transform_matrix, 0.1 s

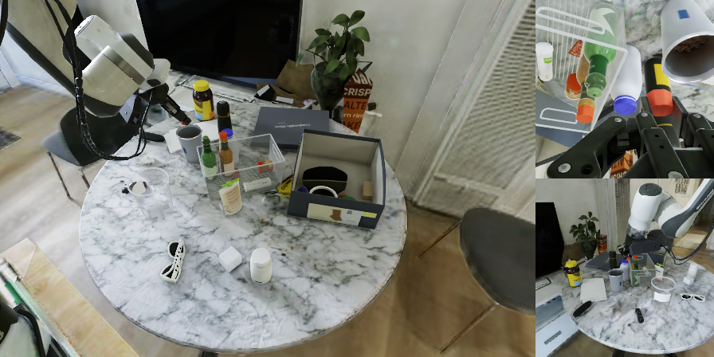R 617 207 216, 49 -15 -86, 29 96 1, 24. Camera 144 -467 731, 57 43 -70, 61 -79 2
matrix: -0.821 0.294 0.490 0.617 0.255 0.956 -0.146 0.207 -0.511 0.006 -0.859 0.216; gripper: 0.024

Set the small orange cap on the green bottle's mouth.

matrix: -0.830 0.299 0.472 0.614 0.259 0.954 -0.150 0.168 -0.495 -0.002 -0.869 0.230; gripper: 0.000
